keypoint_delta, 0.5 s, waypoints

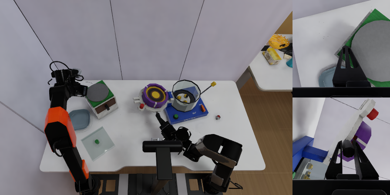R 76 796 378, -54 8 84, -33 -94 -12, 20. L -328 760 536, 15 75 65, 97 0 -23, 0. Camera 943, 2 85 53, 100 -2 0

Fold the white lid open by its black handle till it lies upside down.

R504517502495499494503538499 L500500500500500500500500500
